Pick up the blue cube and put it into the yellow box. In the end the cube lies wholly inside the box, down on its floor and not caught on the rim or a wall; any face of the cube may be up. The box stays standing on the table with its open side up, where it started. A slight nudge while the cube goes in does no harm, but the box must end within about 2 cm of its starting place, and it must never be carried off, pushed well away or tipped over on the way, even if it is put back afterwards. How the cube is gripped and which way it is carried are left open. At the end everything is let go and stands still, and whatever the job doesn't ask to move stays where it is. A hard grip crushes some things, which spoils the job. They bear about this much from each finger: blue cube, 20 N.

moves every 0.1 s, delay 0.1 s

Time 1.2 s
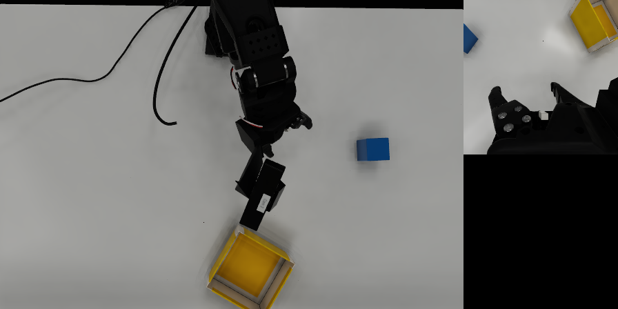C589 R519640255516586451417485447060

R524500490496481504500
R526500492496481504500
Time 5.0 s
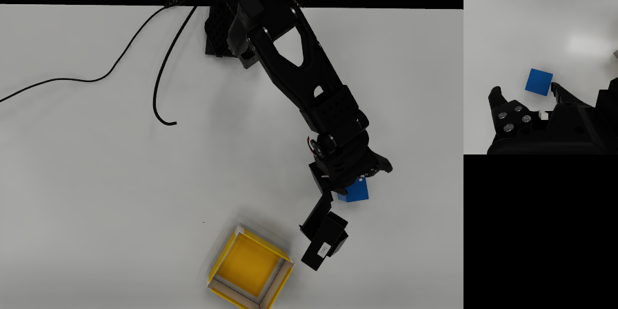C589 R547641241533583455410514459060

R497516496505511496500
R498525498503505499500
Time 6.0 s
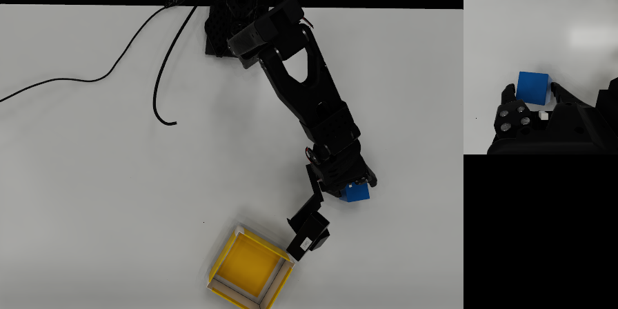C589 R548651239533583455407521470043

R499502501501501500491
R499501501500500500495
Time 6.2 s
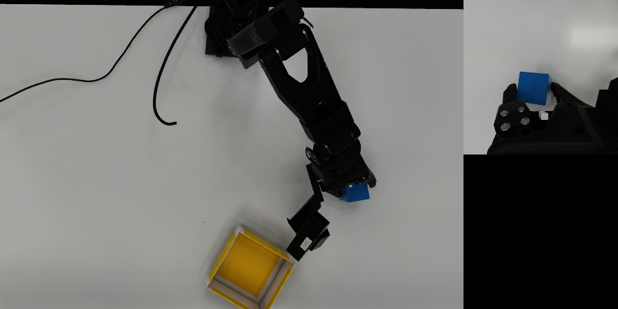C589 R548651239533583455407521470042

R499501501501500500495
R499492501500500500495
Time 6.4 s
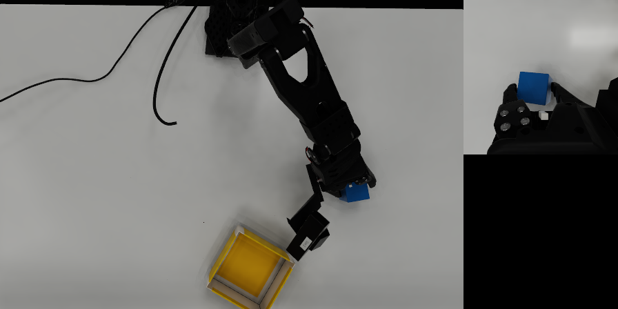C589 R548651239533583455407521470042

R499484500500500500505
R498471496
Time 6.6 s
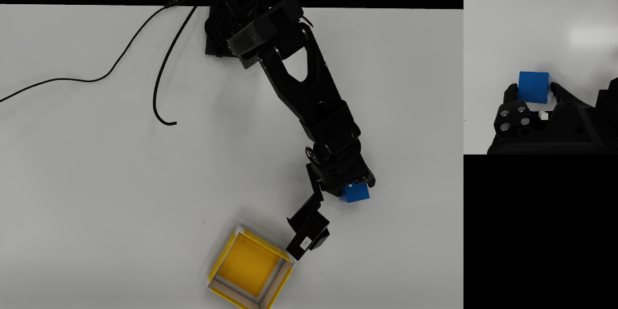C589 R547650240532584456407520470040

R497458490497501500505
R495453483494501499500
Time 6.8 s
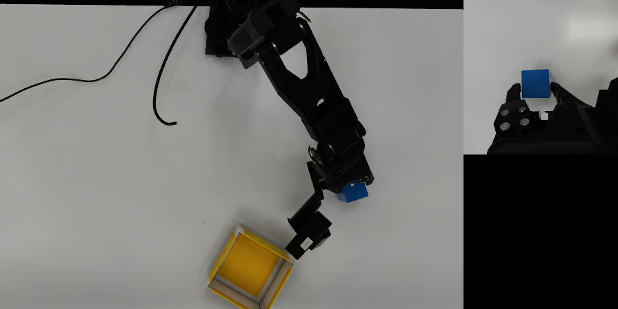C589 R547645240530586459406519471037

R500500500500500500505
R500500500500500500500
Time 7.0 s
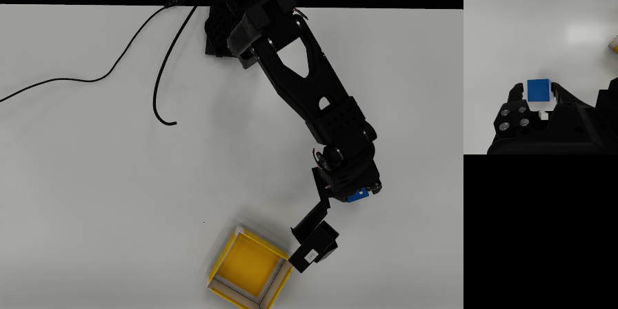C589 R547639238530585457406519472034

R497494500501500502505
R500489495497500499500
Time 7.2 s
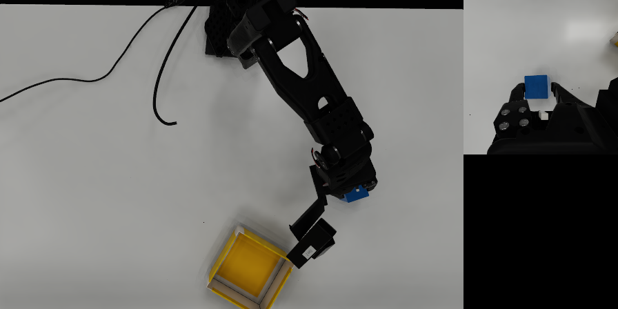C589 R546641239529586459406518472031

R500496498499500500505
R500496498
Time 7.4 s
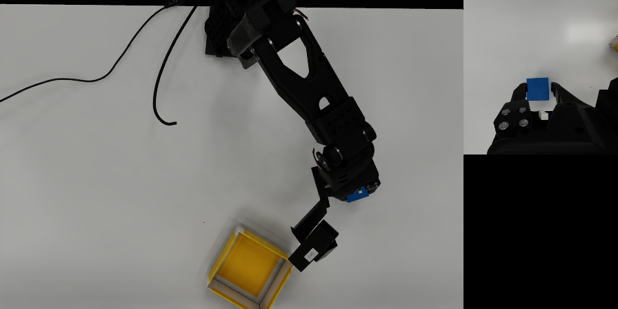C589 R547640238530586458406518471029

R499496498498500499505
R499496498
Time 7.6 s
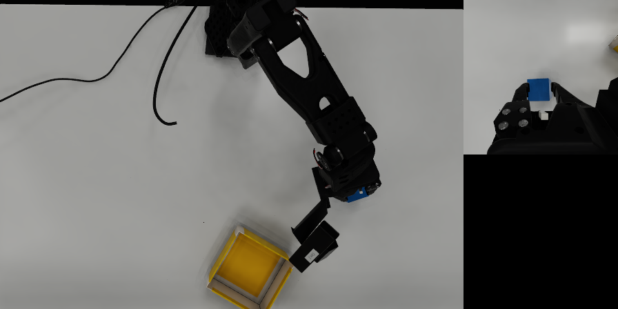C589 R547639238530586458406519471027

R500498498499500500505
R500497498
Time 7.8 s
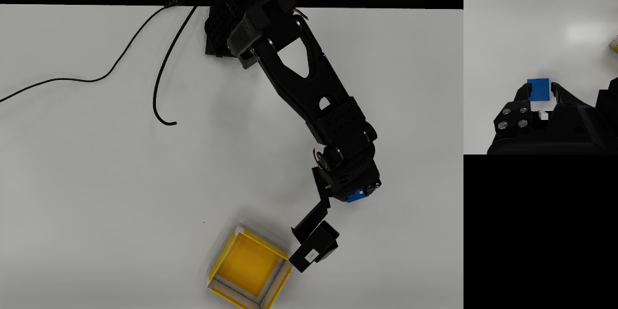C589 R547639238530586458406519471023

R499499499499500500505
hold
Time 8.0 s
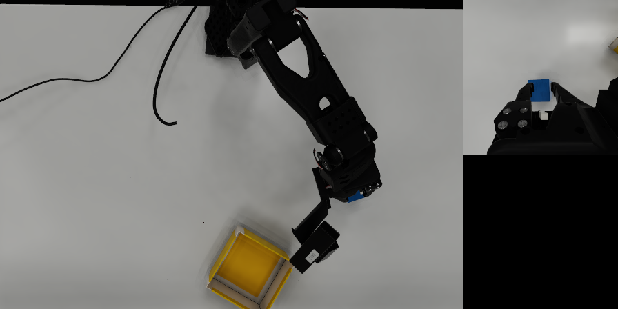C589 R547639238530585457406519471021

R499499499500501500505
hold
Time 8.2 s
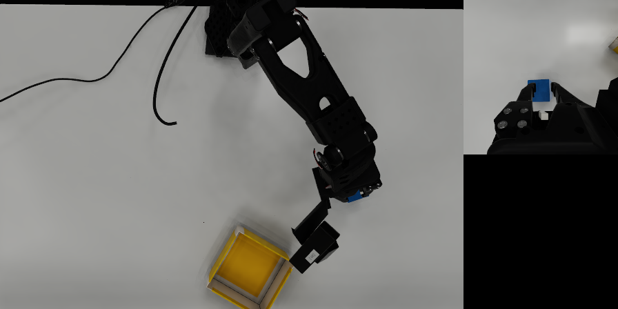C589 R547639238530585457406519471018

R500500500500500500505
hold
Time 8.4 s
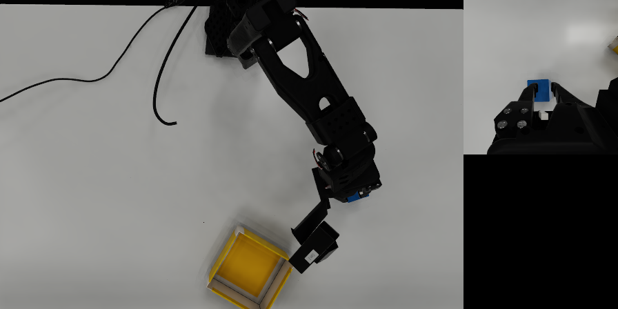C589 R547639238530585457406519472015

R500500500500500500505
hold
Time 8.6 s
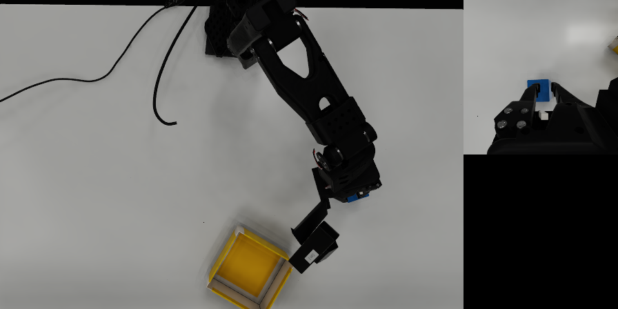C589 R547639238530585457406519472013

R500500500500500500505
hold
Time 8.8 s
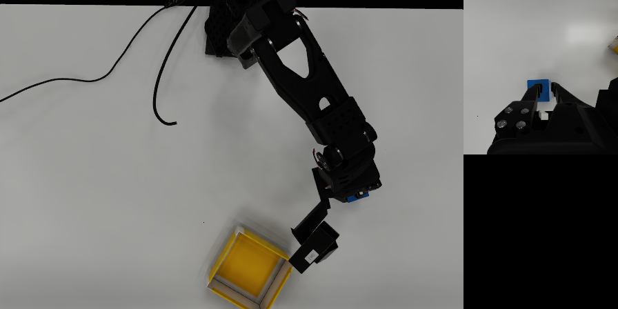C589 R547639238530585457406519472010

R500500500500500500505
hold
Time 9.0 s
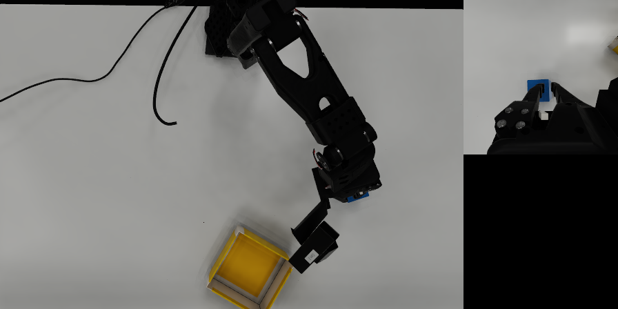C589 R547639238530585457406519472007

R500500500500500500505
hold
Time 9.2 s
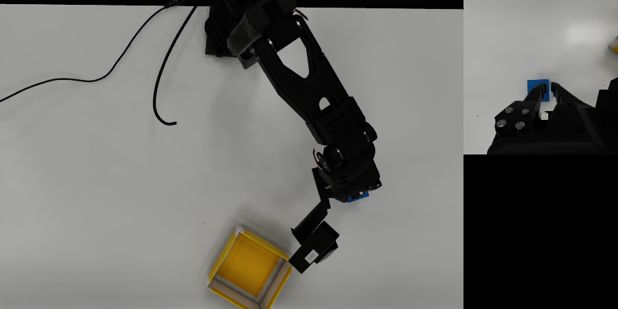C589 R547639238530585457406519472005

R500500500500500500505
hold
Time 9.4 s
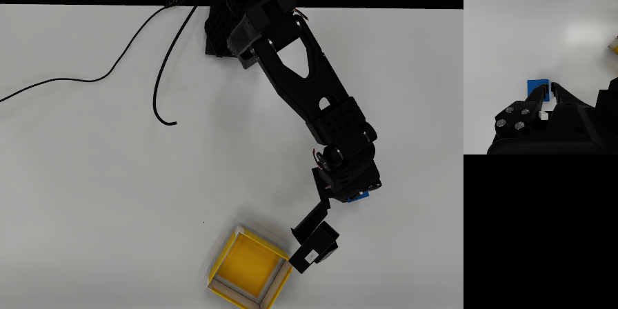C589 R547639238530585457406519472002

R500500500500500500505
hold
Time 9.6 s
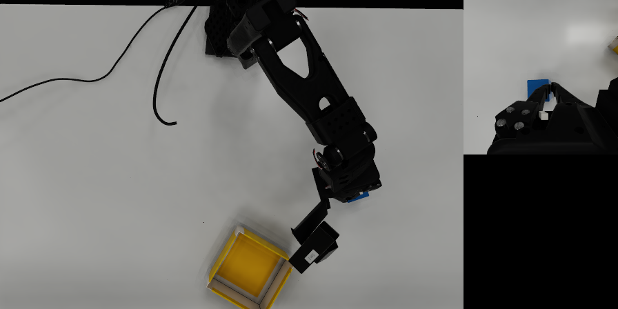C589 R547639238530585457406519472000

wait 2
R497499504500498501540
R495499506500497503540
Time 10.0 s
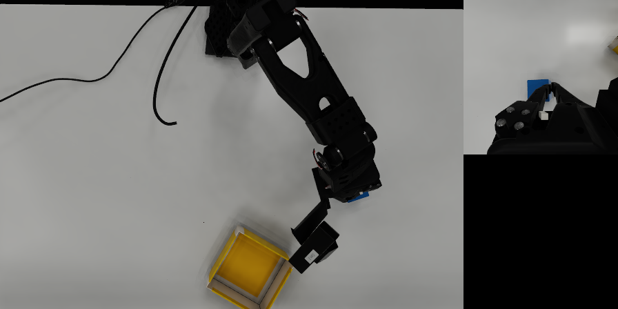C589 R547638238530585457406519471005

R496500505501497502540
R497504505501498503529
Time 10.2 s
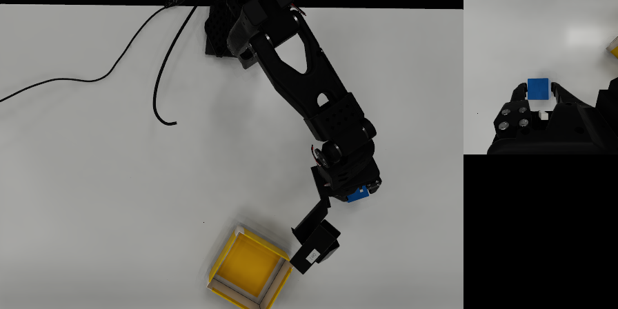C589 R546637239530585456407518469030

R496504505501497503517
R496505506500496503508
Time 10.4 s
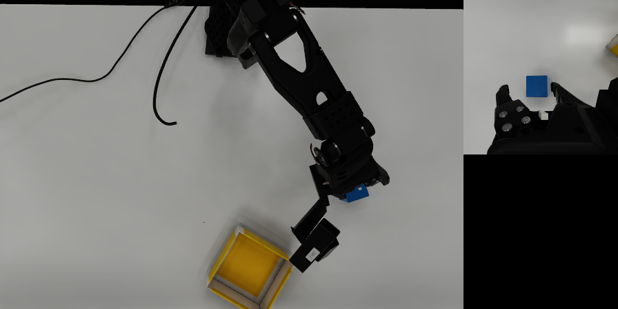C589 R545638240530586458407516468054

R496506506500496503500
R497505504501498502500
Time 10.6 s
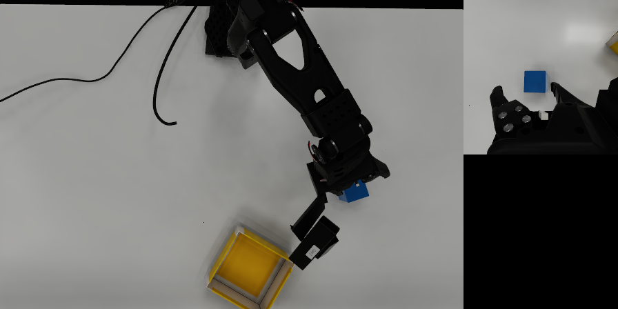C589 R544639241528587460407514465058

hold
hold
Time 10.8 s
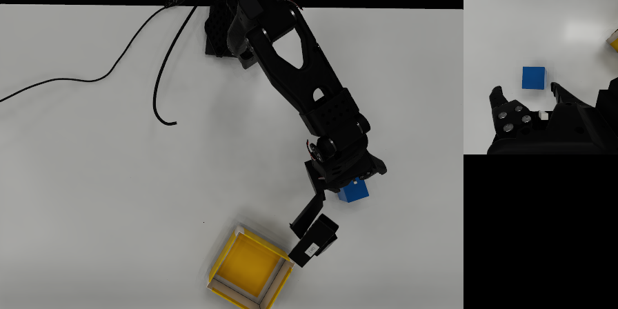C589 R544640242528588460408513464059

hold
hold
R502508498
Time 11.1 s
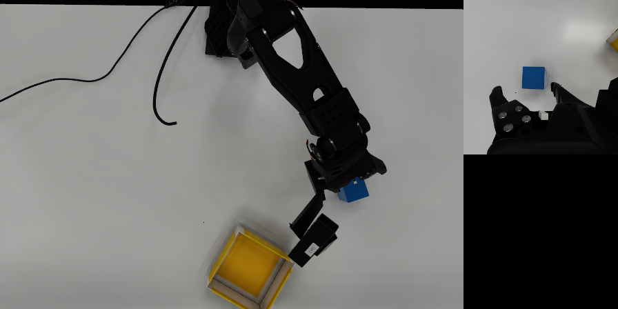C589 R544640242528588460408513464059

R503515497501499501500
R505522496502498502500
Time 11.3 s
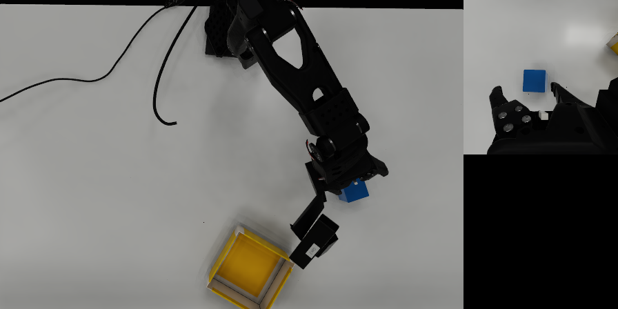C589 R545640241529586458408514464059

R509527495501498501500
R508524499501497501495
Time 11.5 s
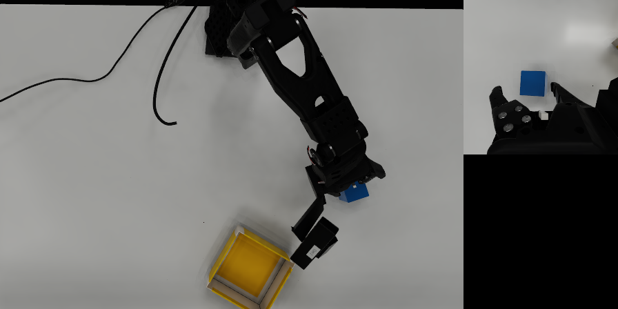C589 R545645240529587459408513463059

R506521504502497502495
R505513504502498501489
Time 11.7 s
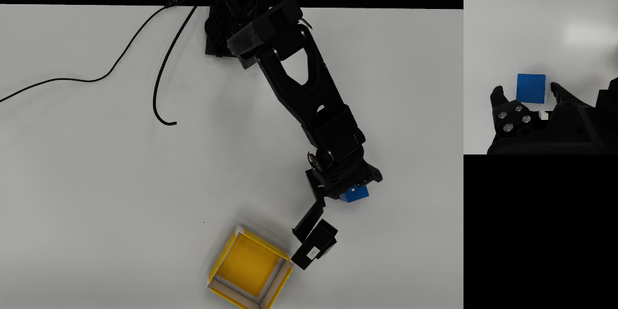C589 R546649238529586459408513463057

R503506504502498501489
R502503503501499501489
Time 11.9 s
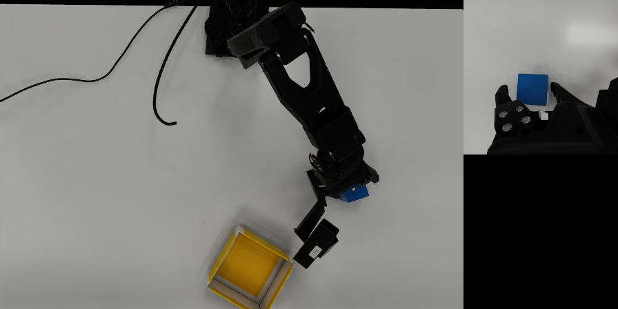C589 R547651239529587460408513462050

R502503503501499501489
R502504503502499501489
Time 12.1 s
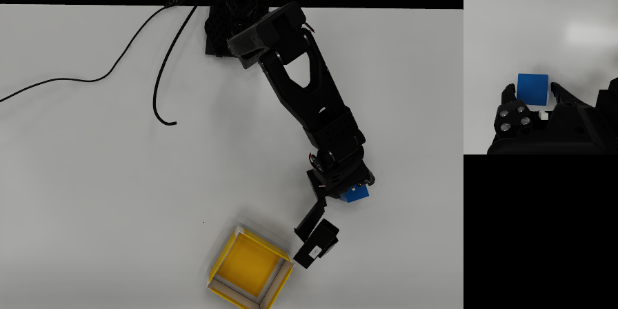C589 R547651239529587460408513462042

R501504503502499501489
R501503503501499501490
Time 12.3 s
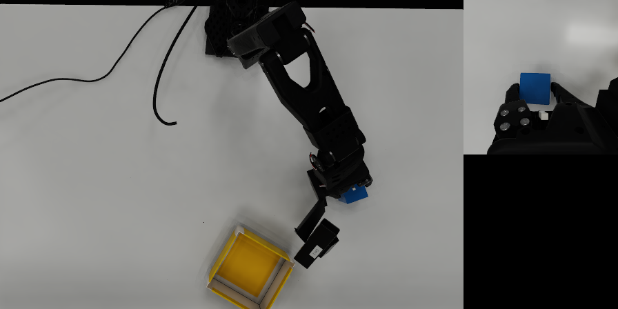C589 R547651239529587460408513462038

R501503502501499501495
R500503502501499501495
